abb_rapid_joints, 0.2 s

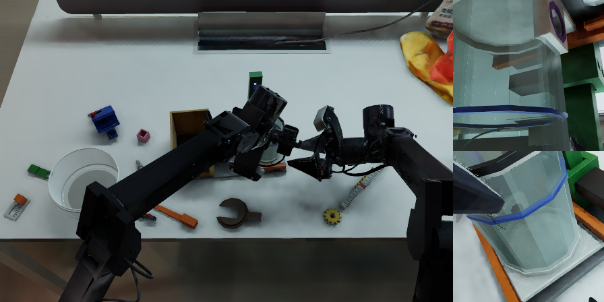R joints 0 128 92 -31 -65 -38, 468 -134 62, 12 90 -41, 84 -32 -45, 81. L joints -39 136 125 -38 -11 166, 501 -60 109, 59 -26 -77, 36 93 -4, 71. Camera -4 -5 852, 51 4 -86, 6 -100 0
T_ROB_R: MoveAbsJ [-0.1,128.0,91.9,-30.7,-64.8,-37.7], vmax, fine, tool0;
T_ROB_R: g_MoveTo 80.8;
T_ROB_L: MoveAbsJ [-39.4,136.2,124.7,-38.3,-10.9,166.1], vmax, fine, tool0;
T_ROB_L: g_MoveTo 70.9;

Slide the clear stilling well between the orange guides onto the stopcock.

T_ROB_R: g_MoveTo 80.7;
T_ROB_L: MoveAbsJ [-40.0,134.7,121.1,-35.1,-12.4,166.2], vmax, fine, tool0;
T_ROB_L: g_MoveTo 29.6;
